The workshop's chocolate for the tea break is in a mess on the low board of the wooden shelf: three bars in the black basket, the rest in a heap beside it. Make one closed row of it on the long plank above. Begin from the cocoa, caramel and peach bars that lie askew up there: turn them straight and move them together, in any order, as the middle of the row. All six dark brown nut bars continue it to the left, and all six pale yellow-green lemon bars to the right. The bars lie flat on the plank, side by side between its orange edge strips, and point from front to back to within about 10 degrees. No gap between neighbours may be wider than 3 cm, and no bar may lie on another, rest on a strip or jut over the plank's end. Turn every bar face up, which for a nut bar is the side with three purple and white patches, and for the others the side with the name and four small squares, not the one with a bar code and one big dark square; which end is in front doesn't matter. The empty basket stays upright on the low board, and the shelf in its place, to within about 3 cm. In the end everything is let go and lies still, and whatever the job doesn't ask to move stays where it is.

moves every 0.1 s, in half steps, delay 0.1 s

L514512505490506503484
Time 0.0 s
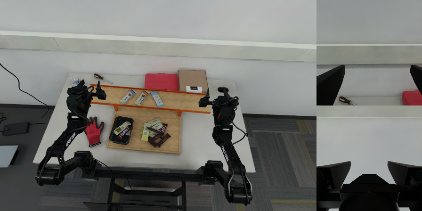C560 R579679384503484599400502503080 L414684396502499600600504498080

L527524510480510507484
L541540518476512507490
L551546521478512507500
L539534516484508505500
L537534516486506503500
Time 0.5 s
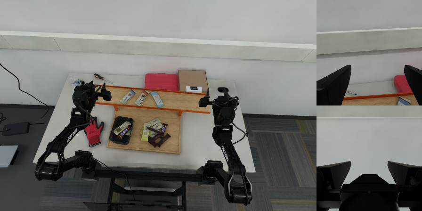C560 R579679384503484599400502503080 L423691399510515598599508488065

L545544519484506505500
L555548521484508505500
L535530514490506503500
L533530514490506503500
L541540518486506505500
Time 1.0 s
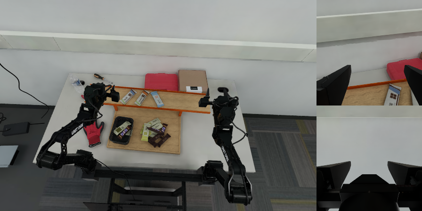C560 R579679384503484599400502503080 L433701403515526595598510482065

L555546521484508505500
L533528514490506503500
L533530514490506503500
L543540517488506503500
L555548521484508505500
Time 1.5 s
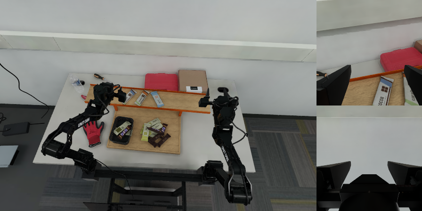C560 R579679384503484599400502503080 L443710407519537591596511475065

L535532514490506503500
L533530514490504503500
L543538517486506503500
L555548521484508505500
L535530514490506503500
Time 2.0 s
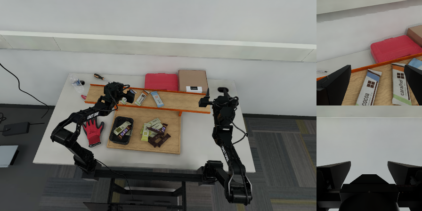C560 R579679384503484599400502503080 L454720411523548585594511468065

L535530512490506503500
L543540517486508505500
L553550521482508505500
L535530512490506503500
L531530512490506503500
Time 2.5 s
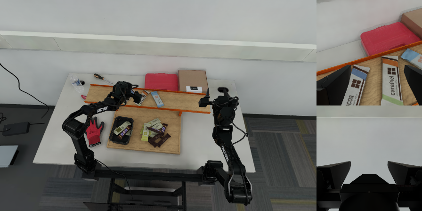C560 R579679384503484599400502503080 L464729415525557578592511462065

L535536514488506503500
L535534514488506503500
L529528510490506503500
L518516507494504502500
L516514505494504502500
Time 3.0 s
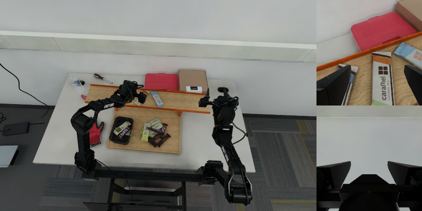C560 R579679384503484599400502503080 L471737418528565571589510456065

L514514505492504502500
L512514505492504502500
L508512504494502502500
L508510504494502502500
L508510502494504500500
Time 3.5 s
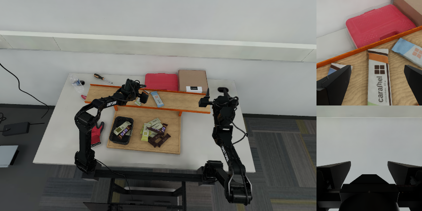C560 R579679384503484599400502503080 L474741419528569566588509454065

L506508502496504500500
L508510502496502502500
L506508504
L502504502
hold
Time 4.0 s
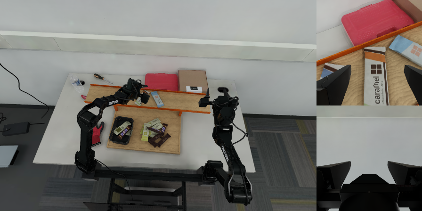C560 R579679384503484599400502503080 L476743419529572563587508451065

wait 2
L498528498
L498560494498500498500
L498568492
L500552496
L502542498
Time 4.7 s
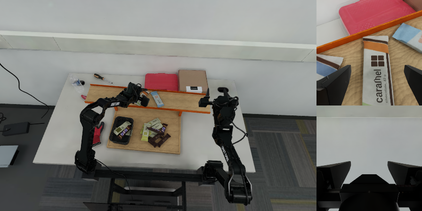C560 R579679384503484599400502503080 L475753419529572563587508452065

L500534498
L500528498
L502518498
L500514500
L500510498
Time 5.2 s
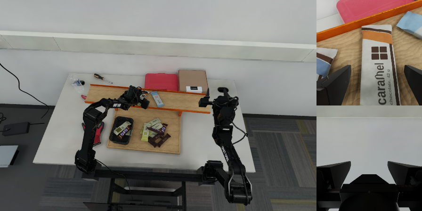C560 R579679384503484599400502503080 L475759419529572563587508452065

L500506498
L500502500500500500464
L500502500500500500464
L502504498500500500476
L500502498500500500486
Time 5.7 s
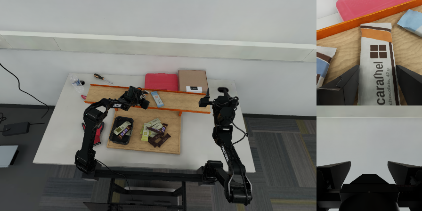C560 R579679384503484599400502503080 L476760419529572563587508452044

L500500500500500500486
L500502500498500500486
L500492498
L500484500
L502492500500486500490
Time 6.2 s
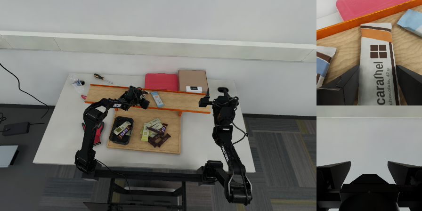C560 R579679384503484599400502503080 L475760418528573563587508452044

L504500502500470500490
L510506499498460498490
L518504499498458498490
L518490499500460498490
L508478500498460500490
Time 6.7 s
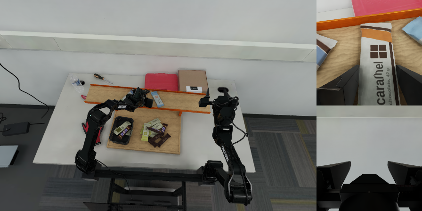C560 R579679384503484599400502503080 L479760418511573567597507476044

L504492500498476500490
L500510500500490500490
L500516500
L500510500
L500504502
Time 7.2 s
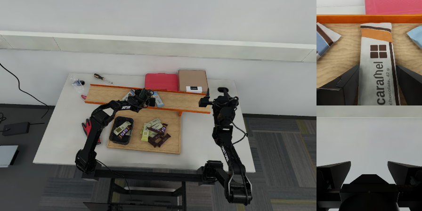C560 R579679384503484599400502503080 L479760418501573568599507491044

hold
L500500500500500500514
L498502500500500500510
L500502500500500500508
hold
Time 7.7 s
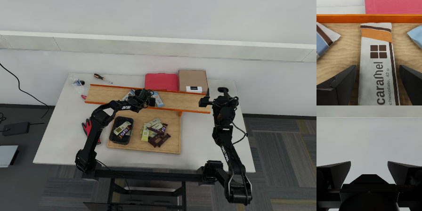C560 R579679384503484599400502503080 L479760418501573568599507491053

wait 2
L502482500
L500466500
L484454503500516500500
L466450504502534502500
L444462507502538502511
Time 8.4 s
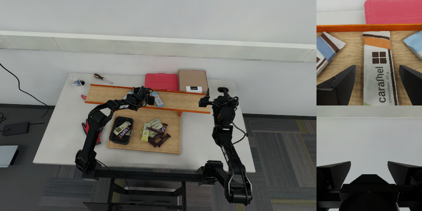C560 R579679384503484599400502503080 L477754418505573568599507485053

L434478510502532502511
L438484510500526502507
L444490507500524502500
L452492507502524502500
L458494507502520500500
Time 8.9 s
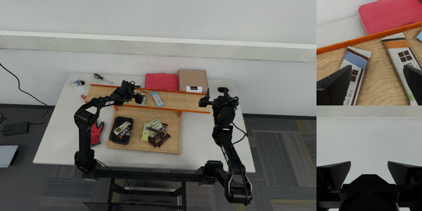C560 R579679384503484599400502503080 L463748421522573565591508460063

L468496504500516500500
L480496503500512500500
L484500501500512500500
L484504503502514500500
L488504501502514502500
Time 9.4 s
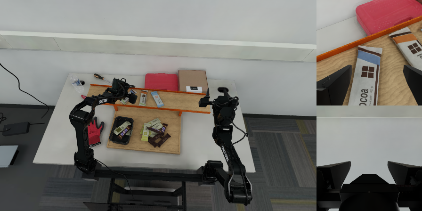C560 R579679384503484599400502503080 L456748422530573562586507450063

L488504501500510502500
L492504500500510500500
L488504503500510500500
L490504503500510500500
L492502502500506500500
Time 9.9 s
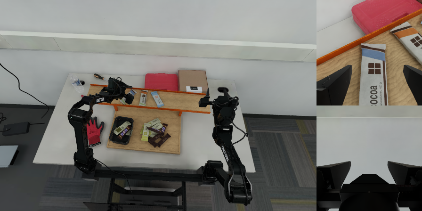C560 R579679384503484599400502503080 L452749422536572559580508441063

L496502500
hold
hold
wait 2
R494504502496498500484 L498514502502500502500
R490508505494496498484 L498528502
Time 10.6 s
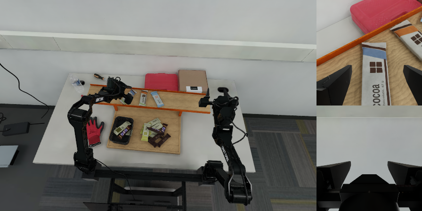C560 R579679384503484599400502503080 L452749422537573558579508439063

R486512507492494498490 L500540500
R486514507490494499500 L500542500
R482514507490494499500 L498536500
R481518509490496499500 L500528498
R477518511492496498500 L500518500
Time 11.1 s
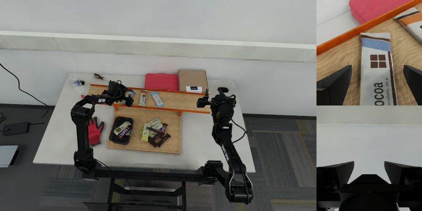C560 R576682385498492600400503499065 L452758423537572558579509439063

R477520511492496498500 L502514498
R477522511492494496500 L500508498
R477522511492494496500 L500504498
R473526514490496499500 L500504498500498500466
R469528514490496499500 L500504500500498500466
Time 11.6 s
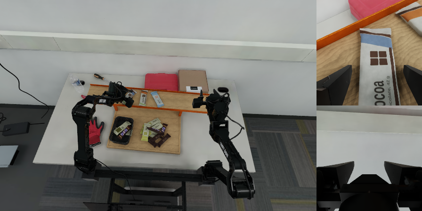C560 R570688388494499600400505494065 L452760422537572559579509439058

R467530514490494499500 L500502500500500500477
R467530516492494498500 L500502500500500500486
R467530516492496498500 L500502500500500500486
R467528516492496498500 L500502498500500500486
R467526516492494498500 L500492500
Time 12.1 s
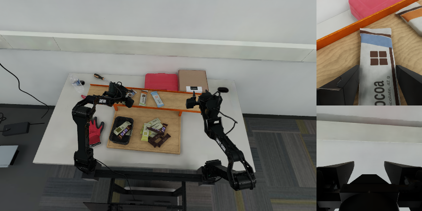C560 R561695392490507599401506489065 L452760423537572559579509440044

R469528516492494498500 L500484498
R469528514492496498500 L506480500500484498490
R467528514490496499500 L512478501500470498490
R467528514490496499500 L528494498498460496490
R467530516490494499500 L542508497498460496490
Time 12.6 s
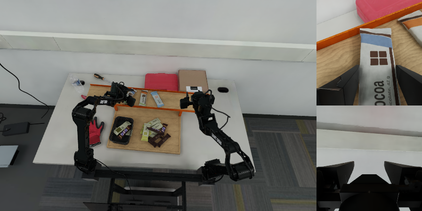C560 R553703395485515598401506484065 L454757422529572563586509451044

R469528516492494498500 L546502497500460498490
R467528516492496498500 L544488497500460498490
R467530514492496498500 L530488498500458496490
R467528514492496498500 L522496501500458496490
R469530514490494499500 L508510502498476498490
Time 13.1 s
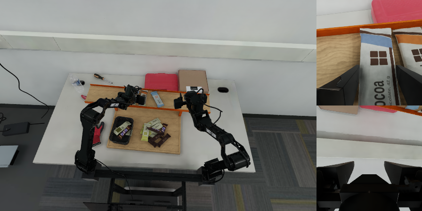C560 R545710399482523596402507480065 L464757421507573569598507483044

R467528516490494501500 L504514502500492498490
R467530516490494499500 L500514500
R467528516492496498500 L502510500
R467530514492496498500
R467526514492494498500 L500502500
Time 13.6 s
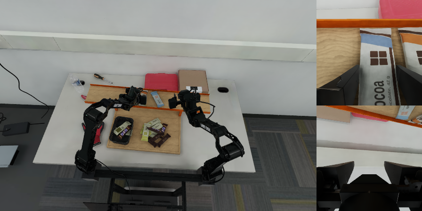C560 R537717402478531592403506475065 L465760421502573569599507490044

R465528514492494498500 L500500500500500500514
R467528516490494499500 L500500500500500500511
R467528514490494499500 L500502500500500500508
R467528514492496498500
R467528514492496498500
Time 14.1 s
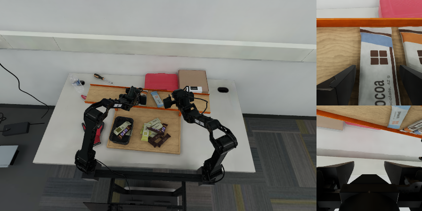C560 R529725406474539589405505470065 L465760421502573569599507490053

R467528514492494498500
R467528514490494499500 L499492488
R465530514490494499500 L499484478
R467530514490496499500 L500470464500508500500
R467530514492496498500 L497460456500516500500
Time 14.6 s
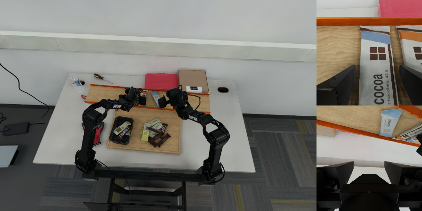C560 R520732409471546584406504466065 L464758418502573569599507490053

R469528514492496498500 L492470440502526500511
R473526514492496500500 L494480432502532500511
R481518509494496500500 L497490448502526500507
R478518507494496498500 L499492448502526500500
R477522509494496498500 L492494436502530500500
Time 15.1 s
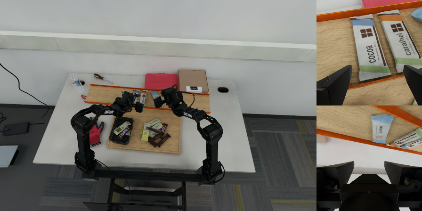C560 R514738412469551580407503462065 L463752404517572567595506469063

R480516507494496498500 L495498446500524500500
R482518507494496498500 L497498446502526502500
R479520509494496498500 L494494436502530500500
R482518507494496500500 L497496446502526500500
R482516507494496500500 L495498446500524500500
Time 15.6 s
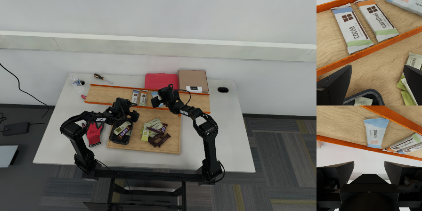C560 R509743414467556576409502459065 L461751389533572561585506447063

R482518507494496498500 L494498436502528500500
R484512507 L497500444502526500500
R486512505494496498500 L497498446502526500500
R488516505492496498500 L494496436502530500500
R492514504494496500500 L495500444500526500500
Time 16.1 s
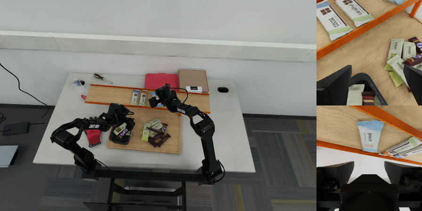C560 R505747416465560572410501456065 L460750375545571554572507430063

R490512505494496500500 L497500444500526500500
R488514505494496498500 L494500438502528500500
R488512505494498498500 L495500446502526500500
R496508500 L497500454502522500500
L497500458500520500500
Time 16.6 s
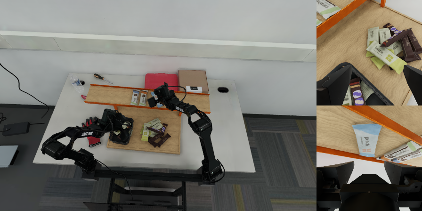C560 R503750417464564568411499454065 L458750361557571542554507416063

L496502462500520500500
L498500470502518500500
L499500480502512500500
L499502484500510500500
L499504486500512500500
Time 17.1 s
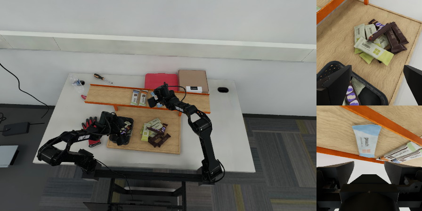C560 R503750416464564568411499454065 L457751354562571534541507409063

L499504486502514500500
L499504488502512500500
L499504490500510500500
L499504488500510500500
L501502490502510500500
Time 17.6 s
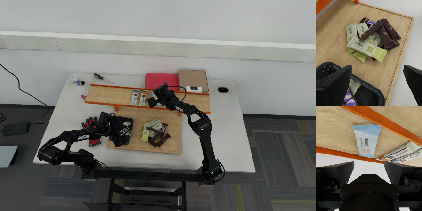C560 R503750416464564568411499454065 L457752351565571528532507406063

L500500494502506500500
hold
hold
hold
hold
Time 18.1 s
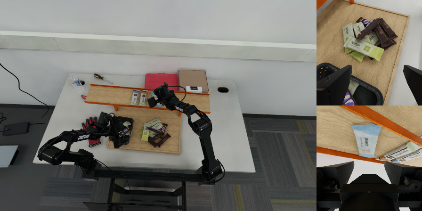C560 R503750416464564568411499454065 L457752349566571526529507405063

hold
R502514500 L497510512496486504484
R508530502 L491522519491472511484
R504542498 L484536531489464513490
R506542502 L478546539489464513500
R502532502 L479552545493468510500
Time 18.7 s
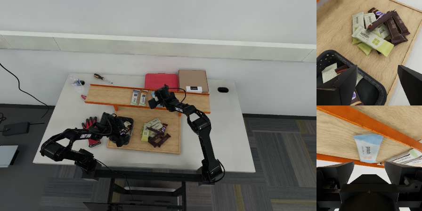C560 R504756416464564568411499455065 L455757354556576533545505411049

R500522500 L477554548493470510500
R498514500 L482542535495478508500
R498510500 L482542535495476508500
R500508502 L480552539491470511500
R500506502 L486538529492478506500
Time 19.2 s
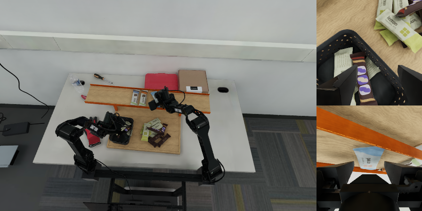C560 R504760416464564568411499454065 L451768362543582538562505421049

R500506500 L489534521495478508500
L491540517493472510500
R500502498500500500464 L493526512495478508500
R500502498500500500464 L498506506498492502500
R500502498500500498476
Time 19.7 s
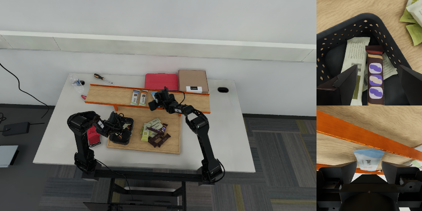C560 R504761416464564568411499454049 L447777368526587542578507437049

R500500502500500500486
R500502500500500500486
R500502500500500500486
R498492500
R498484498
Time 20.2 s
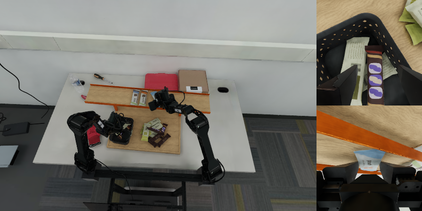C560 R504761416464564568411499454044 L448777368526587541577507437049

R496480502500514500490
R490478503500528500490
R478496503498540498490
R466510504498542500490
R458504505498540500490
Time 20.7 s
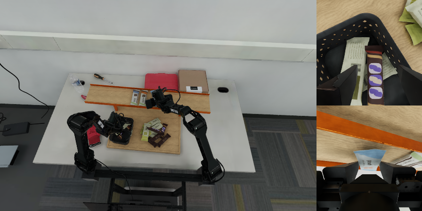C560 R501759417479565573404500472044 L448777368526587541577507437049

R460490502496540500490
R472486504498542498490
R482494503498542498490
R492506502500524500490
R502516502500508500490
